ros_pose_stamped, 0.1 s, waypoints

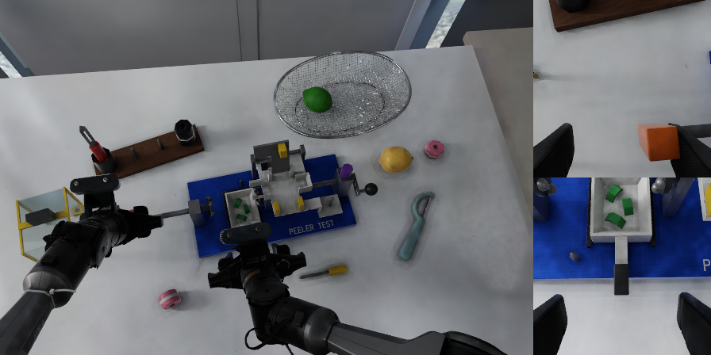R 292 19 79, 57 9 -82, 15 -99 0, 76. L 371 253 99, 47 2 -88, 5 -100 0, 66. Camera 84 9 893, 41 -3 -91, -7 -100 0
right_pose: {position: {x: 0.2924, y: 0.0189, z: 0.0789}, orientation: {x: -0.950, y: -0.071, z: -0.303, w: 0.022}}
right_gripper: {position: 0.0756}
left_pose: {position: {x: 0.3712, y: 0.2533, z: 0.0992}, orientation: {x: -0.970, y: -0.024, z: -0.241, w: 0.006}}
left_gripper: {position: 0.0656}

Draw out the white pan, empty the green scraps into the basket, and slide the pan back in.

right_pose: {position: {x: 0.2980, y: 0.0204, z: 0.0744}, orientation: {x: -0.950, y: -0.070, z: -0.304, w: 0.024}}
right_gripper: {position: 0.0354}
left_pose: {position: {x: 0.3712, y: 0.2543, z: 0.0989}, orientation: {x: -0.970, y: -0.021, z: -0.242, w: 0.009}}
left_gripper: {position: 0.0649}
